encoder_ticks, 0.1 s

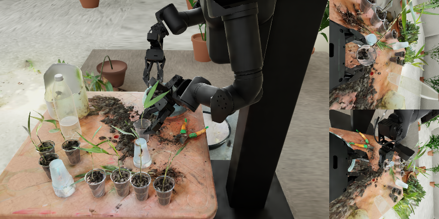R joints 17 -45 22 -135 9 38 52, 246 -86 218, 9 64 -77, 99 -14 0, 27. L joints 9 17 -58 -96 40 -8 76, 283 86 107, 67 32 -67, 42 -91 -1, 64. Camera 160 999 826, 2 -83 -56, -100 -3 0
2246,1536,2295,515,2150,2477,2643,27,2146,2245,1392,960,2500,1955,2916,64

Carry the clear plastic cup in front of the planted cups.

2246,1536,2295,515,2150,2477,2643,27,2143,2249,1391,936,2502,1971,2928,57
